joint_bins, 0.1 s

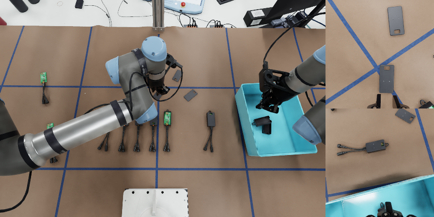R joints 54 -85 108 -80 133 -30, 438 -425 145, -10 13 -99, 97 -22 -13, 0. L joints -35 -151 -61 -99 -113 -30, 547 0 60, 0 0 -100, -58 -81 0, 26. Camera 193 -21 796, 34 -1 -94, -1 -100 1

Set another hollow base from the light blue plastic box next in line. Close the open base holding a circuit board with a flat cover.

129 123 127 132 123 114 0 128 128 128 128 128 128 76
